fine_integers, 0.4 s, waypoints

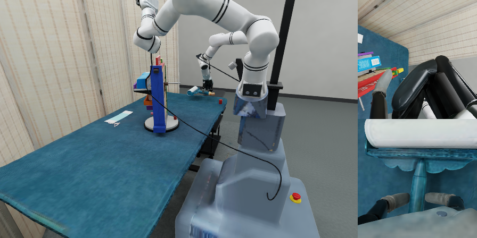R 374 -589 64, 27 19 -95, 4 -98 -18, 24, tips -2 95 120, -15 116 149, -15 87 76, -34 79 72, -51 80 66. L 509 47 583, 55 -72 -41, -3 -51 86, 88, tips 6 71 142, 17 149 151, 21 87 84, 37 78 73, 54 80 67. Camera 1 906 486, 34 -85 -40, -93 -37 -1
37374,-58919,6426,-29269,-252,-4014,2384,-216,9539,12050,-1459,11645,14942,-1541,8678,7637,-3421,7867,7249,-5137,8018,6620,50881,4655,58272,20305,3186,6299,8813,571,7072,14235,1720,14942,15073,2123,8669,8372,3705,7764,7261,5435,8027,6733

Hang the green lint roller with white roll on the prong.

37620,-59256,8824,-29677,-1935,-2787,0,-217,9536,12057,-1459,11645,14942,-1540,8679,7636,-3421,7867,7247,-5137,8019,6619,50885,4664,58262,20306,3184,6293,8859,569,7090,14227,1754,14771,15097,2123,8669,8372,3700,7768,7250,5433,8028,6729
